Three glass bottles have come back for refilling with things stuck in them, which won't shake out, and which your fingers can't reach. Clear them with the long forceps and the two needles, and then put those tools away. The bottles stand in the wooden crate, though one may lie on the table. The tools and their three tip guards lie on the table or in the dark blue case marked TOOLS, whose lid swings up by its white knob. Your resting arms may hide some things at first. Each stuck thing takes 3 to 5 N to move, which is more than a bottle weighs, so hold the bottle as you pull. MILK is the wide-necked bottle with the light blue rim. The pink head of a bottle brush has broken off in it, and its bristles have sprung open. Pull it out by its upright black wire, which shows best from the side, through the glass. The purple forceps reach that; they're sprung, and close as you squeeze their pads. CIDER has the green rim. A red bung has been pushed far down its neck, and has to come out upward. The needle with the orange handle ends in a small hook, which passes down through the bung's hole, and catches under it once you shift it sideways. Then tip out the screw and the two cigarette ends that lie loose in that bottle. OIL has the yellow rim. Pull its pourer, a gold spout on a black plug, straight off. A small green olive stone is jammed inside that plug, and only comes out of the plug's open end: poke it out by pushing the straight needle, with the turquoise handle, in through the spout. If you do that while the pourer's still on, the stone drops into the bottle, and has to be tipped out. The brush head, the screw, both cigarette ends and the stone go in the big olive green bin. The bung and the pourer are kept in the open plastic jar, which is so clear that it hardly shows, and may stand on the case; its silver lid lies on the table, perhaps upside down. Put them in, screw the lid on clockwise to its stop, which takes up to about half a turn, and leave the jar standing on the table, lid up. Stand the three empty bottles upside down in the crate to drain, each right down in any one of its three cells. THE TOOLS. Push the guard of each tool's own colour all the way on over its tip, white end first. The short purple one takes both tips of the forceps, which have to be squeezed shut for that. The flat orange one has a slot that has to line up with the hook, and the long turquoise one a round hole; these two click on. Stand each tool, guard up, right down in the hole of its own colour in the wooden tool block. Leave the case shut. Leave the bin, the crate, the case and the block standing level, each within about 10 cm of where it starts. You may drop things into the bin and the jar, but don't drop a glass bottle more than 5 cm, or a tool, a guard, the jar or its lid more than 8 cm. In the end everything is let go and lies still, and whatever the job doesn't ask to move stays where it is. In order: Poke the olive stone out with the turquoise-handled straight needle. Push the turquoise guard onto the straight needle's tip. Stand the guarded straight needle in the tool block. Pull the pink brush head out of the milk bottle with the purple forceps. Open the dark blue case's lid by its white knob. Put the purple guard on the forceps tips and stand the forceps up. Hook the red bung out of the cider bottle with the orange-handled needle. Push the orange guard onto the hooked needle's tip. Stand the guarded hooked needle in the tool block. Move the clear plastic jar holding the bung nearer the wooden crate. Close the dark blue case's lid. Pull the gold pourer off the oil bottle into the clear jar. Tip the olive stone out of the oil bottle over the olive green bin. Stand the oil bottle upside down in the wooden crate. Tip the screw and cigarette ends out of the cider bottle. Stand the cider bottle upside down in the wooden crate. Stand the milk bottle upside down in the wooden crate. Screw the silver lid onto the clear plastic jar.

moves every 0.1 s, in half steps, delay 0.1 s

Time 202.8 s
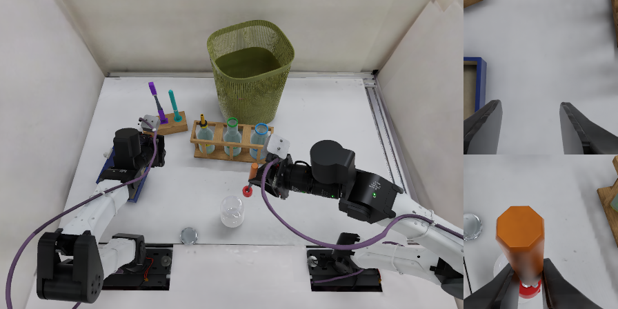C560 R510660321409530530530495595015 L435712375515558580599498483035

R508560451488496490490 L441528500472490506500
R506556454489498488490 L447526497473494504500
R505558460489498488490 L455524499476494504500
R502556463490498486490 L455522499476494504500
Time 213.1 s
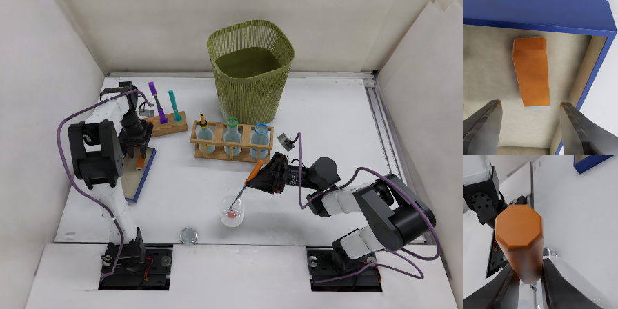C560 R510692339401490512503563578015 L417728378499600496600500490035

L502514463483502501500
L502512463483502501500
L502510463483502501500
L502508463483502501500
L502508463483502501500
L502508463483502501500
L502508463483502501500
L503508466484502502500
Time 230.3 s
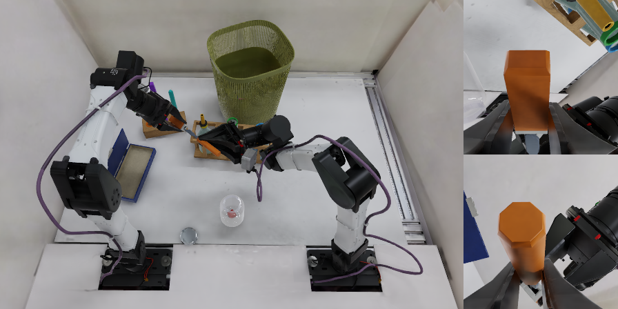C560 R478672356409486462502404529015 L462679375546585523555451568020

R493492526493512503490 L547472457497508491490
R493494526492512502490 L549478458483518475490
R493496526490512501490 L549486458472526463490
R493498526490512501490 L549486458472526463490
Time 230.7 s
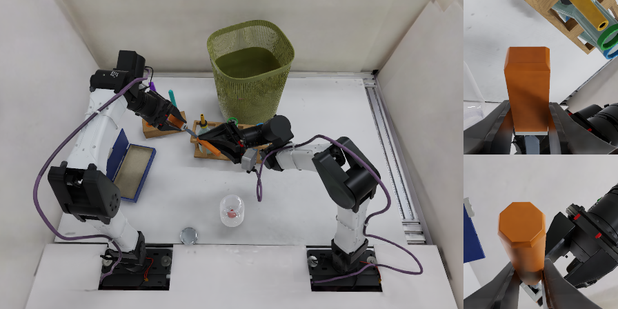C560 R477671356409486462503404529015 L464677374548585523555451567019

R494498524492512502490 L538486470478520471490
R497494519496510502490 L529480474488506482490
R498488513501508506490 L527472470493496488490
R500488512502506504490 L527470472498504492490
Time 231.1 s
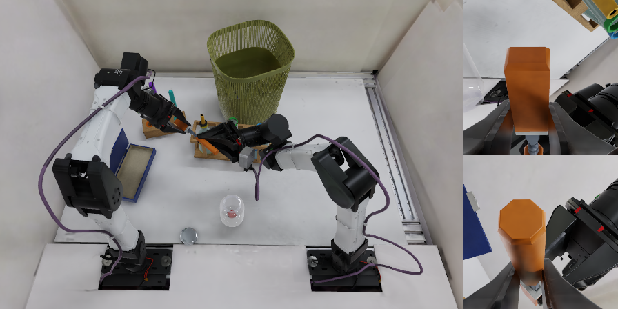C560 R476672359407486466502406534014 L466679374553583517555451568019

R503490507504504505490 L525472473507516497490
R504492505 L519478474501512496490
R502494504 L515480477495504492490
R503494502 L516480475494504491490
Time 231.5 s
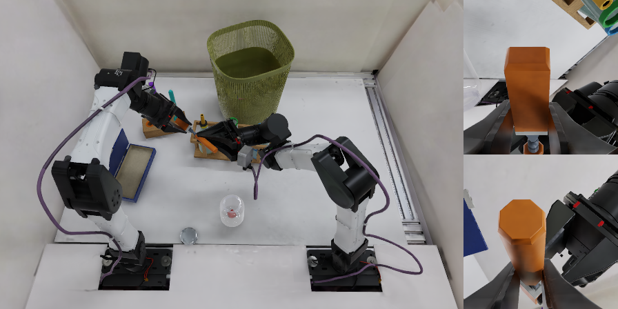C560 R476672359407485466503406533014 L467678373552583519556450566019

R503494502 L516480475494504491490
R503494502 L515480474493504493490
R502496501 L515480474493504493490
R501496498 L515480474493504493490
R501494498 L515480474494504491490
R501496498 L516480475494504491490
R503496499 L516480475494504491490
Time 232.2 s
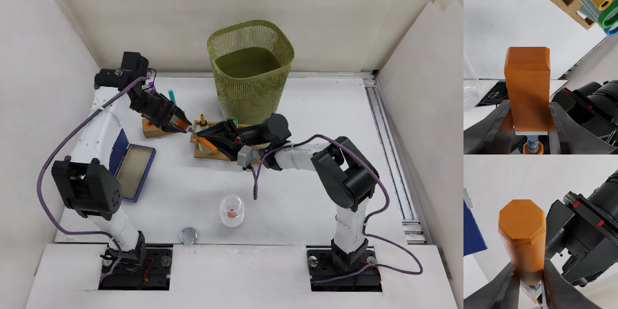C560 R476672359407485467504406533014 L467678374552583520556449566019

R502496501 L516482475494504491490
L515484477493504493490
L515486477493504493490
L514490478493504493490
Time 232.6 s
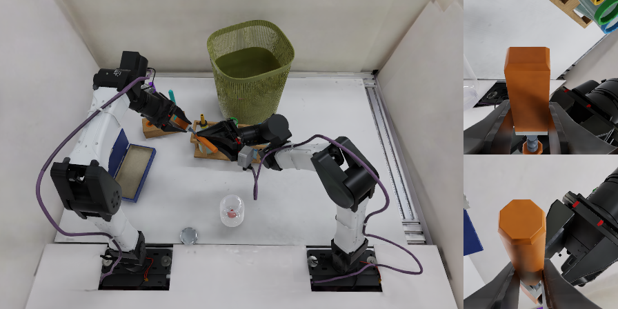C560 R476671359407484466505405532014 L467677373553583521555449566019

L514492478493504493490
L514492478492504495490
R496504502 L514492478492504495490
R491504506 L514492478492504495490
R491504506 L514492478492504495490
R493506507 L514492478492504495490
R493506510 L514492478492504495490
R493504510 L514492478492504495490
R493504510 L514494478492504495490
R493504510 L514494478492504495490
R493504510 L514492478492504495490
R493504510 L514494478492504495490
R496504509 L510494485493504496490
R499502509 L507496490495502497490
R500500507 L503498495498502499490
R502500504500500500490 L502500501500500500490
L502500501500500500528
L502500501500500500527
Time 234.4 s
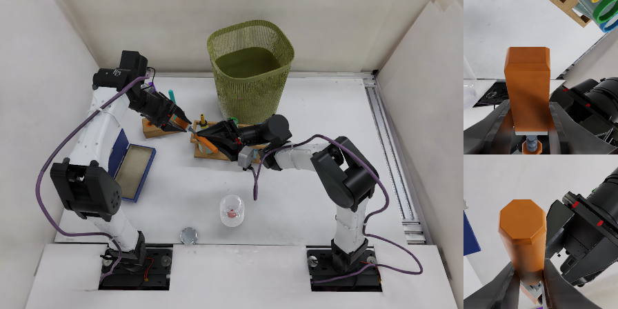C560 R476671359407484466505405531014 L467676373553582521555448566020

L502500501500500500525
R500512493497494493490 L492502516505498503500
R499514490495492492490 L486504522508496505500
R498514492495492492490 L486504522508496505500
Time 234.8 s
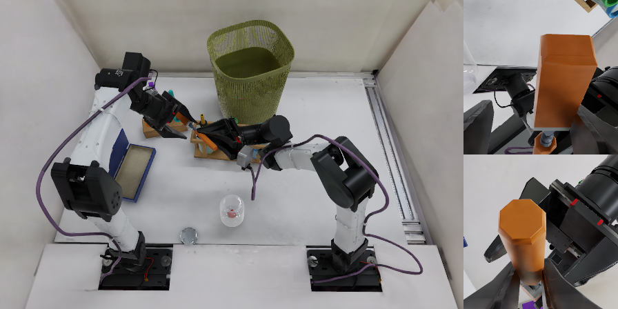C560 R476669360407481469509405529014 L469676370555582516555450567046

R498514492495492492490 L487504520508496505500
R498514492497492493490 L491504518508498505500
R498514492497492493490 L492502516507498504500
R498516489497494493490 L492502512504500501500
R495516485497494493490 L494504506502502497500
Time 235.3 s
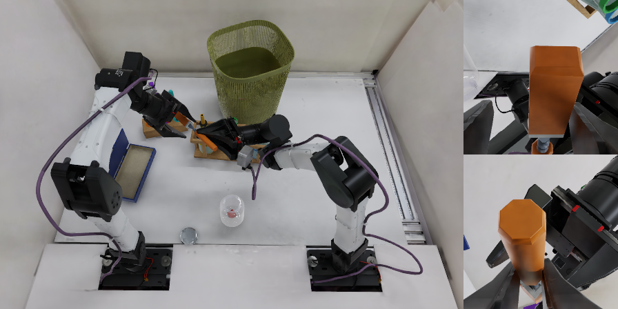C560 R476670359407483467507405529014 L468676372553583518556450566046

R495514482501498496490 L494506498498508492500
R494514477 L498510489497514486500
R496518473507502497490 L500514478491520480500
R494518465509502497490 L505520470488524475500
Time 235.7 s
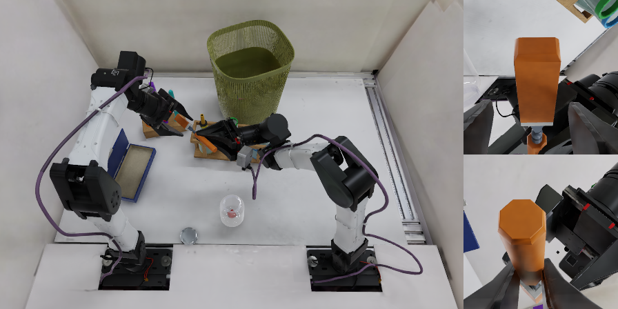C560 R476672359407485467505405530015 L466676373555581520556446563046

R495510468508502498490 L508524469485522479500
R496496469511502502490 L510528466481522478500
R500488474512504503490 L511526464481522478500
R501492472511504502490 L510524463479522477500
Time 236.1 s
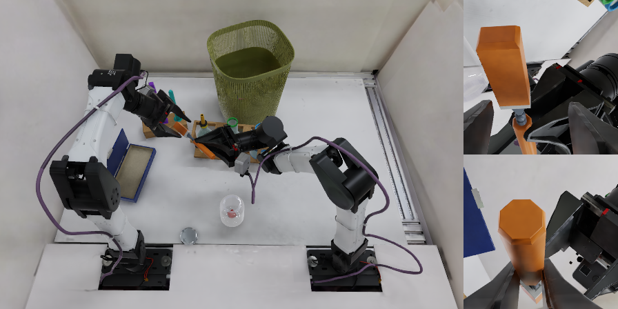C560 R475676356407488466502404528015 L465677372562577515557443559046

R500492471511504502490 L508524462478520479500
R498492470509504504490 L508522462478520479500
R500492474509504504490 L508520465480516480500
R501492477508504503490 L510516466481514481500
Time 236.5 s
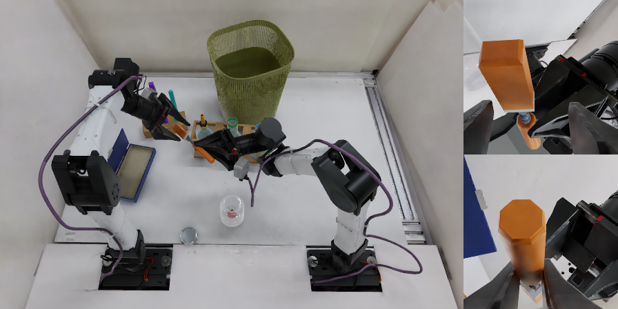C560 R474678354407490466501403526015 L464679370567574508558441556046

R502486482507504504490 L511512472482510484500
R504482483507504504490 L512510474483508486500
R504480483507504504490 L511510479482506488500
R504482483505502503490 L511510479483504489500
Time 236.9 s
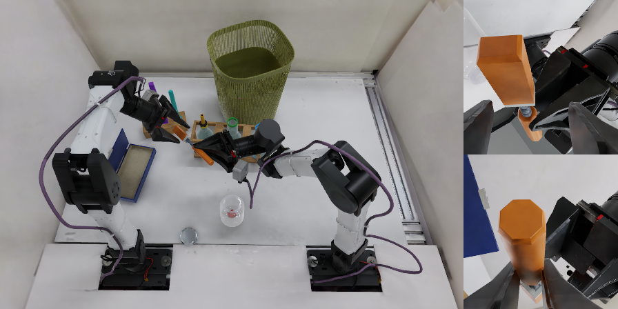C560 R474678354406491466501403525015 L465679368569572506558440555046

R504482483504502505490 L509510482484504492500
R503482485504502505490 L507506485490502493500
R503488492 L504500493495502497500
R501494498 L502498497
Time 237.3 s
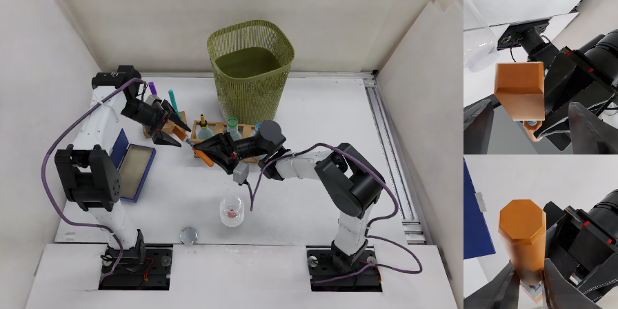C560 R474676352406490467502403524015 L466680366572569500556442558046

R502496501
hold
hold
hold
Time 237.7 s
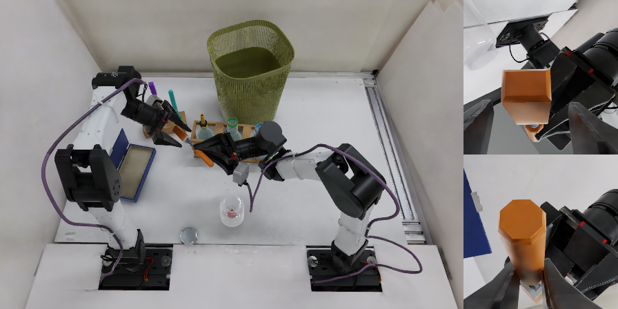C560 R474676352406489468503403523015 L466680366572569499556442558046

hold
hold
hold
hold
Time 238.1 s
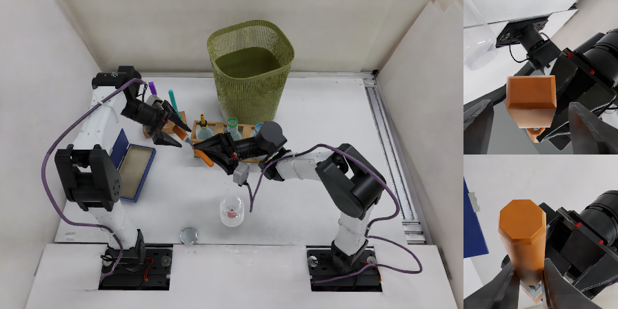C560 R474676352406489468504403523015 L466680366572569499556442558046

hold
L499500502502498501460
L499500502502498501460
L499500502500498500466
L498500499499500502482
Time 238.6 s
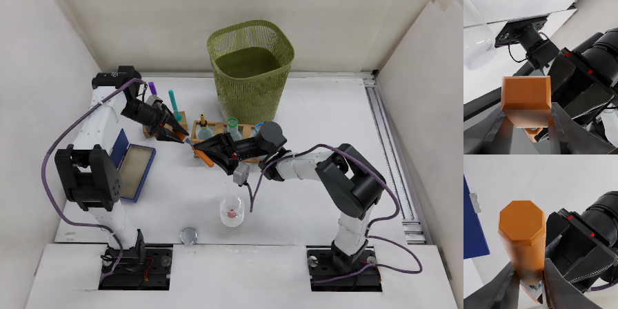C560 R474676351406489467503403523015 L466680366572569500556441558019

L498500499499500502482
L498500499499500502482
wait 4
R501502503500500500520
R501502503500500500520
R499502502500500500519
hold
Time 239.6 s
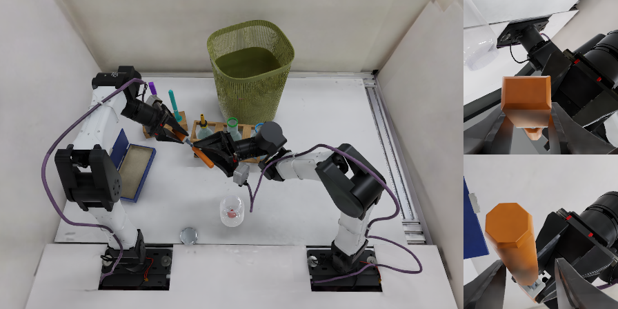C560 R474676351406489467504403522034 L465681366572570500557442558019

hold
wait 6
R512504508
R525504514
R535506516
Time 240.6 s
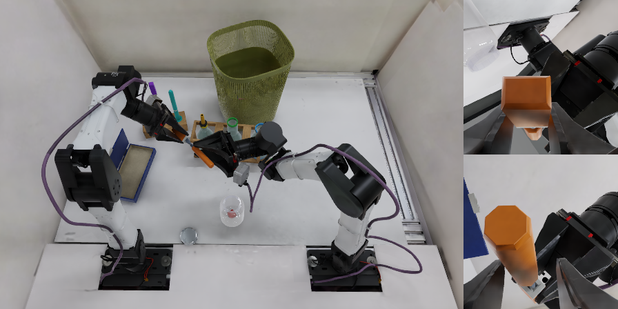C560 R475675352406489468504402521034 L465681366572570500557442558019

R541510515
R538512508
R532510499498496496500
R525510495496494495500
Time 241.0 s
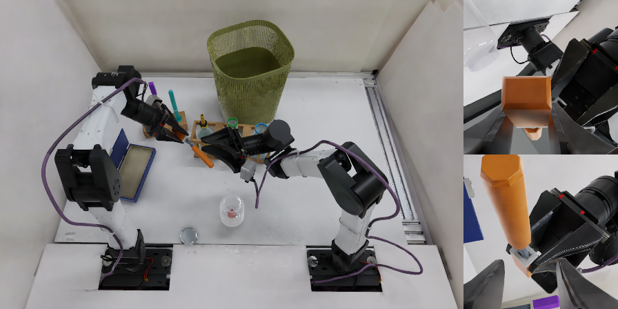C560 R480676355406488469505402521034 L465681366572570500557442558019

R522510495496494495500
R522504495497496498500
R524504496
R524504496
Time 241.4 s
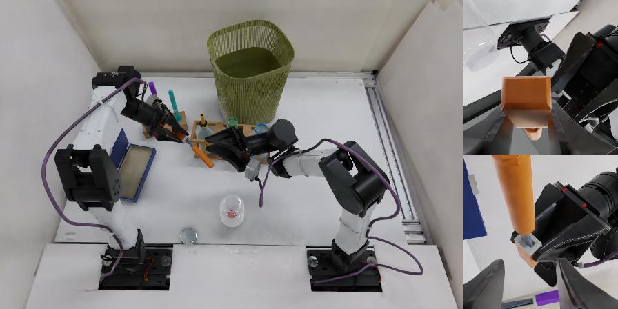C560 R482677356406489469504402521034 L465681366572570500557442558019

R518504495497496498500
R513502494497496498500
R507504493495496497500
R505506492495496497500
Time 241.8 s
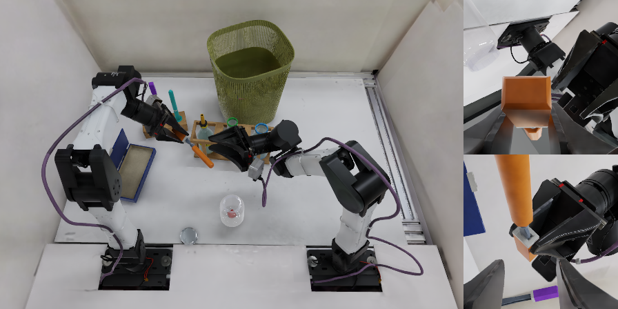C560 R484676356406489468505402520034 L465680366572570500557442558019

R506506494495496497500
R506506494495496497500
R505506496495498497500
R504506498
